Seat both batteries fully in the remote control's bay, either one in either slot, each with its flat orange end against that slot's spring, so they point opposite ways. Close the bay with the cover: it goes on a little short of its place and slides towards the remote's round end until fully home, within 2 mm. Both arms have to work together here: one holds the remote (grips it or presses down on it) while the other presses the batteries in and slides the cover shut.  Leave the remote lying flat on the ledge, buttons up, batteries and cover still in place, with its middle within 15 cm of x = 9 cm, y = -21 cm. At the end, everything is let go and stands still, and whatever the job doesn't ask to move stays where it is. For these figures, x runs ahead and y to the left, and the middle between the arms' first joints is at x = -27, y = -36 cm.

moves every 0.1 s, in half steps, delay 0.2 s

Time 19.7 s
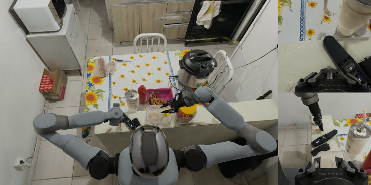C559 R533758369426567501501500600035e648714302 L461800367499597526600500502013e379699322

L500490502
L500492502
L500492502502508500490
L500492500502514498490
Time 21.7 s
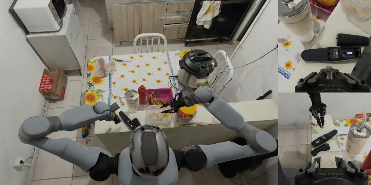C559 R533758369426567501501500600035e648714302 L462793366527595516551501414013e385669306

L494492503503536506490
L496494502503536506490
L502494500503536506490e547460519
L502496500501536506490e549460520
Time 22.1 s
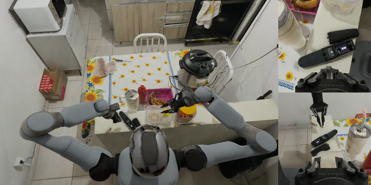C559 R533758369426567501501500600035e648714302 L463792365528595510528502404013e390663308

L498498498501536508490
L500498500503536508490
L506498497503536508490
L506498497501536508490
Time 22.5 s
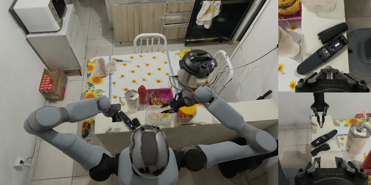C559 R533758369426567501501500600035e648714302 L464791364525597504497505400013e398657313

L504498498501538508490
L502498500503536510490
L504498498503536510490
L505498495501538510490e518498516
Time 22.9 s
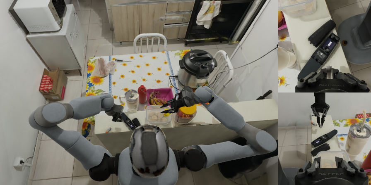C559 R533758369426567501501500600035e648714302 L464791364520598499469505405013e404655316

L504498498501536510490e516500516
L506498497503536508490
L504498498503536510490
L503498496501536510490
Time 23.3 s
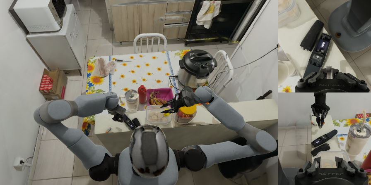C559 R533758369426567501501500600035e648714302 L465790363513599497447504415013e408654319

L505498493501538510490
L503498496503536510490
L502498498501520506490e507500507
Le496504502
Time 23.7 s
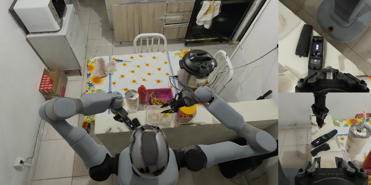C559 R533758369426567501501500600035e648714302 L466790363505600496426501433013e413652322

hold
hold
hold
L509502495495500495490
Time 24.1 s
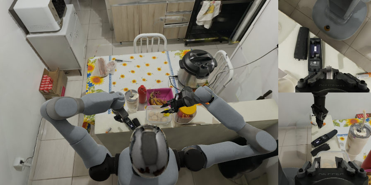C559 R533758369426567501501500600035e648714302 L466790362503600496422500438013e414652323

L521504489489500489490
L527504487484498488490
L519502494489498491490
L519502494491500493490
L525502489487500490490
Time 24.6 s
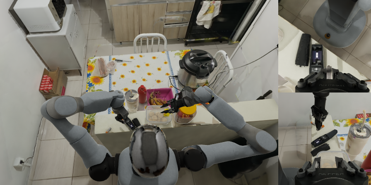C559 R533758369426567501501500600035e648714302 L470791360510599487422500437013e412655325

L527502487484500488490
L519502494491500491490
L519502494491500491490
L525502489487500490490
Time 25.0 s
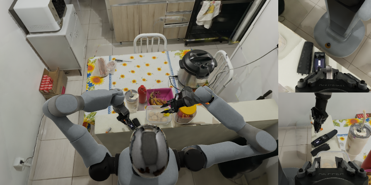C559 R533758369426567501501500600035e648714302 L475791357517596479422500438013e411658329

L527504489487498490490
L521502493491498491490e488524516
L517502492489500491490e488526516
L519502490489500491490
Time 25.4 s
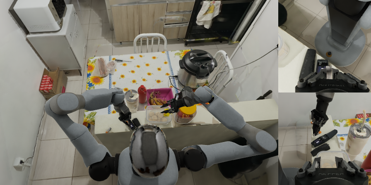C559 R533758369426567501501500600035e648714302 L480792355524593471422500437013e410662332

L519502492489500491490
L519502492489500491490
L516502496493498493490
L508506499
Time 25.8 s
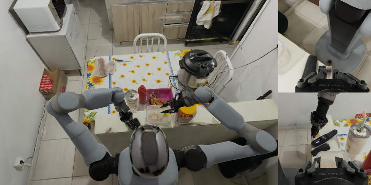C559 R533758369426567501501500600035e648714302 L484792353529588463422500437013e409666335

L502510502
L500514502
L498512502
L500508500
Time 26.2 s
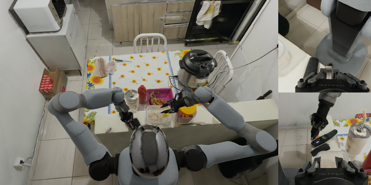C559 R533758369426567501501500600035e648714302 L484794353531587462422501437013e409668337

L500508502
L498510502
L498510502
L500508502
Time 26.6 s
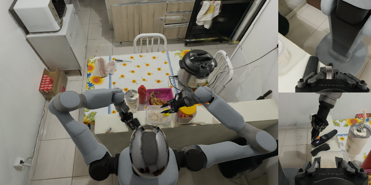C559 R533758369426567501501500600035e648714302 L484795353531587462422500437013e409669338

L498508502
L498508502
L498510504
L498508504
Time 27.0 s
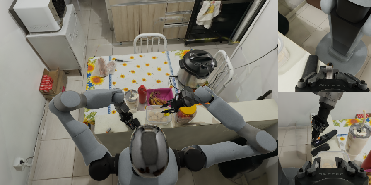C559 R533758369426567501501500600035e648714302 L484797353531587462422500437013e409670338

L497506504
L497506506
L495506507
L497502504
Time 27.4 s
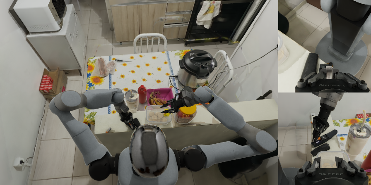C559 R533758369426567501501500600035e648714302 L483798354531587462422500437013e409671339

hold
hold
hold
L500500500500500500522
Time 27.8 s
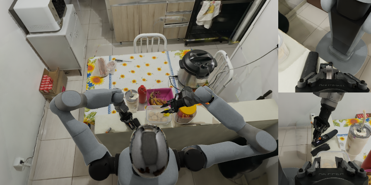C559 R533758369426567501501500600035e648714302 L483799355531587462422501437013e409671339

L500500500500500500522
L500500500500500500517
L500500500500500500505
hold
hold
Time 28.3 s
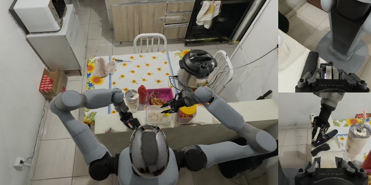C559 R533758369426567501501500600035e648714302 L483799355531587462422501437033e409671339

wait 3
L498488500
L498476500500502500500
L500470500502504500500
L500470500
L500478498
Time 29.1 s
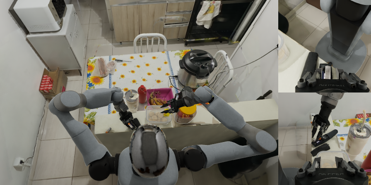C559 R533758369426567501501500600035e648714302 L482795355530588462422501438034e409669338

L490488499506506501500
L478492499510510503500
L476492499512512503500
L476492499512512503500
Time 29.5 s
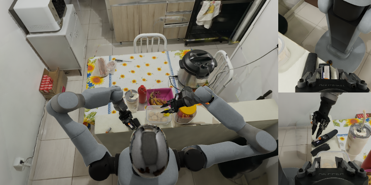C559 R533758369426567501501500600035e648714302 L480792355528589464420502440034e407667335

L475496497512512501500e475498475
L473500497512512501500e471504477
L475502497510510501500
L475502497510510501500
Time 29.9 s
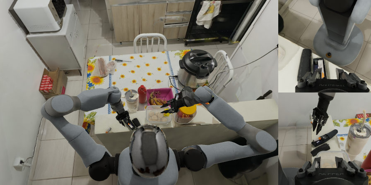C559 R533758369426567501501500600035e648714302 L474792356524593471415505448034e404666330

L483502496508508501500
L483500496508510501500
L478502499512512503500
L474502499512512503500
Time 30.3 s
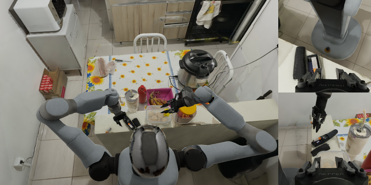C559 R533758369426567501501500600035e648714302 L469792356521595476411508455034e400666326

L479502496510512501500
L480502498512512501500
L477502497514514502500
L475502495514516502500
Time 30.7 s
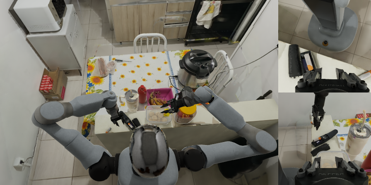C559 R533758369426567501501500600035e648714302 L464793356517597483407510464034e395666321

L475504495516520502500e466518466
L475504495516520502500e461522464
L485502494512516503500
L485500496512518503500
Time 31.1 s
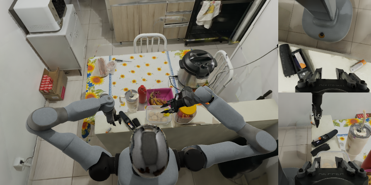C559 R533758369426567501501500600035e648714302 L457794357513599494403511479034e389668314

L481500496514522502500
L487502493510518501500
L489502495508518501500
L488502499510522503500
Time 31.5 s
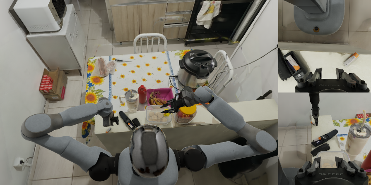C559 R533758369426567501501500600035e648714302 L453794357510599501401510492034e384671308

L490500497508520501500
L491500495506520501500
L490500497506520501500
L492502497504520502500
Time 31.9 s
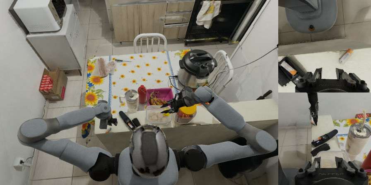C559 R533758369426567501501500600035e648714302 L449795357509599507401508509034e380675304

L498500498502512502500
L498500498502512502500
L494500499502518502500
L496500497500518502500e505488495
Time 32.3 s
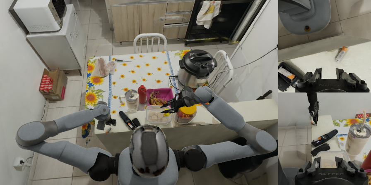C559 R533758369426567501501500600035e648714302 L448795357508599508402506521034e378677301

L496500498500514502500e514474498
L492500501500516504500
L492500501500520504500
L492500501500522502500
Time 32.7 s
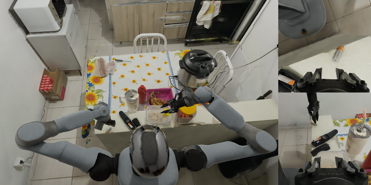C559 R533758369426567501501500600035e648714302 L447795356507599508405504532034e379676301

L498500500498512500500e533450504
L492498501498514504500e541442509
L490500501501524506500
L490500499498520504500
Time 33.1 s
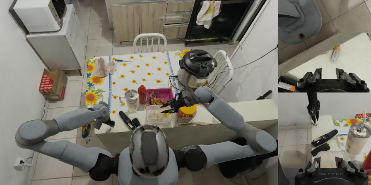C559 R533758369426567501501500600035e648714302 L445795357506600506411503546034e383669302

L492500499498520502500e539456507
L488498503500526504500e541456509
L492498501498516504500
hold
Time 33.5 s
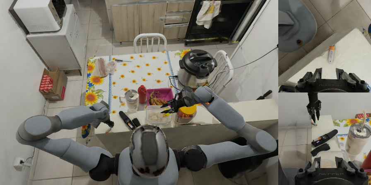C559 R533758369426567501501500600035e648714302 L443796356504600505421500561034e389662303

Le510490503
Le508492501
hold
hold
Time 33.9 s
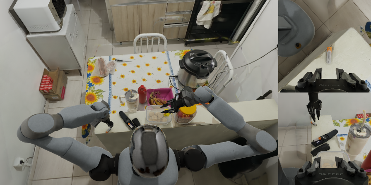C559 R533758369426567501501500600035e648714302 L443796357503600504422500562034e392659304

hold
L498504496
L495510493
L493514491500502500500e529474507
L493514491500504500500e542464511
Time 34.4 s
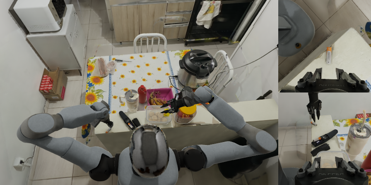C559 R533758369426567501501500600035e648714302 L443796356503600504422500562034e393658304

L493508493
L497510494
L497512494e542472517
L495512493e557464519
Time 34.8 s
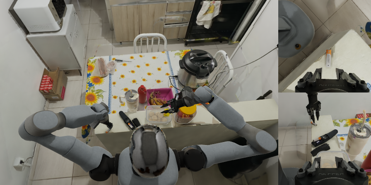C559 R533758369426567501501500600035e648714302 L442798355504600504423500563034e398654306

L495510493
L500512496
L500512496e537484520
L500508496e544478517
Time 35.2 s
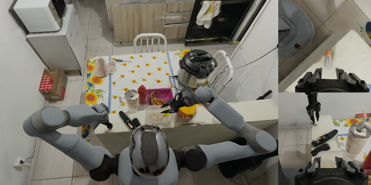C559 R533758369426567501501500600035e648714302 L441800355504600504423500564034e405650309

L496508497
L500512496
L500512496
L498508498e524492511
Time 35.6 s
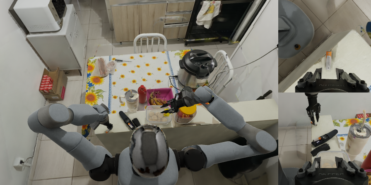C559 R533758369426567501501500600035e648714302 L441802355504600504423500564034e410648311

L498506500e526490513
L498508498
L500510498
L500510498
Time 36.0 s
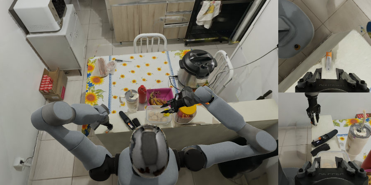C559 R533758369426567501501500600035e648714302 L441803355504600504423500564034e412648313

L500510498
L500506500
hold
hold
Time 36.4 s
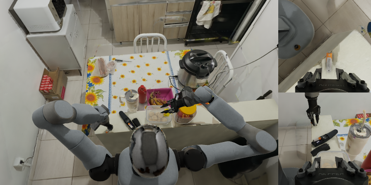C559 R533758369426567501501500600035e648714302 L441805354504600504423500564034e412648315

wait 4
L500500500500502500472
L500500500500502500472
L500500500500500500481
L500500500500500500493
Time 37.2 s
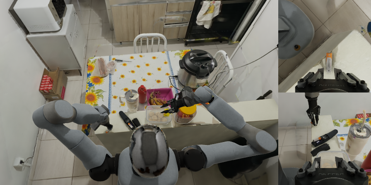C559 R533758369426567501501500600035e648714302 L441805355503600504423500564019e412649315

L500500500500500500493
L500500500500500500493
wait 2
L500488500
L500476500
L498470500
L500476498
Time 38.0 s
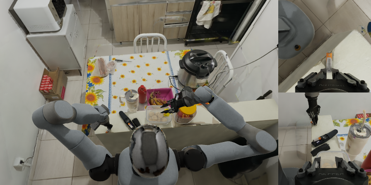C559 R533758369426567501501500600035e648714302 L441803355504600504423500564013e413647313

L502476498502496500490e521478477
L504472500502492498490e527474473
L504470500500492498490
L502474500500492498490
